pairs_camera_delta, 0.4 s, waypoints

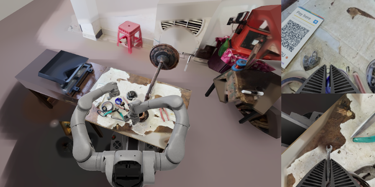R -64 277 1358, -7 56 83, -46 -75 47, 8. L -270 25 1515, -15 22 96, 94 -28 21, 9. Camera 1335, 2 -55 -84

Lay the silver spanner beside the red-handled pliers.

R: position x=+0 y=-1 z=-3 rotation rx=-0.2 ry=+0.1 rz=+0.3 grip=-8 | L: position x=+1 y=-3 z=-1 rotation rx=+0.2 ry=+0.1 rz=-0.1 grip=-4
